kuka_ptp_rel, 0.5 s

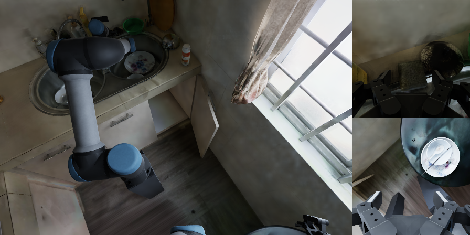R joints -205 -117 116 -88 -89 17, 326 -249 1078, 1 1 -100, -66 -75 -1, 85. L joints -113 -34 73 -172 -88 -3, 224 1132 820, 23 64 -73, 94 -34 0, 70. Camera 80 -2 1678, 23 38 -89, 86 -51 0

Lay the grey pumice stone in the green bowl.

L: PTP_REL {A1 0.03, A2 -0.22, A3 0.31, A4 -0.31, A5 -0.05, A6 0.02}
L: GRIP(6.0)
